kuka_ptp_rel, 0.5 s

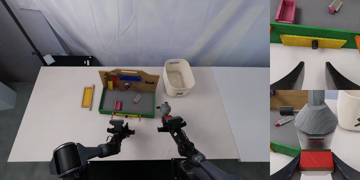R joints 26 65 -9 28 -20 -17, 262 -211 140, 83 20 -52, 21 -98 -4, 40. L joints -66 102 -32 -76 -35 21, 250 45 68, 72 -21 -66, -13 -98 17, 33. Camera -7 -1 988, 48 -3 -88, -2 -100 2

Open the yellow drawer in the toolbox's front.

R: PTP_REL {A1 -1.71, A2 1.55, A3 1.57, A4 -0.77, A5 -3.11, A6 0.61}
R: GRIP(0.0)
L: PTP_REL {A1 0.74, A2 2.09, A3 -0.74, A4 2.09, A5 -0.41, A6 -2.21}
L: GRIP(33.8)
